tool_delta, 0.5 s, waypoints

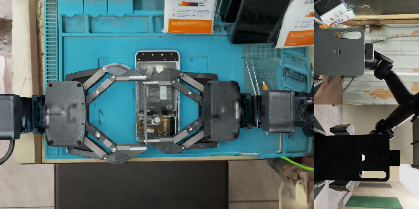R 13 571 -15, -100 0 -2, -2 1 100, 70. L 10 536 -16, 100 0 1, 1 0 -100, 82. Camera 714, 5 100 -1, 100 -5 0

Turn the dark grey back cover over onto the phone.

R500500500500500500493 L500500500500500500480
